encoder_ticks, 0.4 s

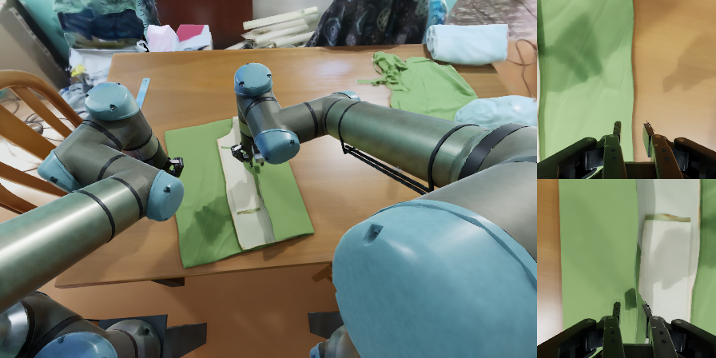R joints 107 -74 111 -127 -91 6, 468 -24 70, 0 0 -100, -20 98 0, 28. L joints 61 -93 129 -127 -90 -40, 405 228 89, -1 0 -100, -19 98 0, 28. Camera 63 -6 749, 45 -7 -89, -8 -100 3
3270,1207,3309,598,1017,2121,28,2740,989,3521,605,1020,1594,28

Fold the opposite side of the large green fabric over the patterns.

3253,1163,3299,652,1017,2104,28,2745,1033,3535,547,1020,1599,28
